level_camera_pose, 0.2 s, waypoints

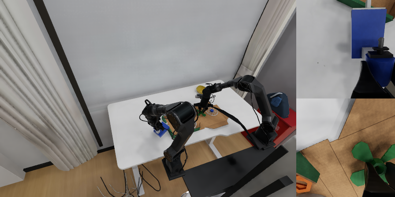R 427 926 820, 2 100 -1, 100 -2 -7, 21. L 51 807 581, 23 95 20, 70 -2 -71, 34. Camera 961, 0 69 73, 100 1 0
R607732455502600499600498493021 L513702395523595520570498429034

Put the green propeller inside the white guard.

R602721451502600499600498502009 L513702395523595520570498429020
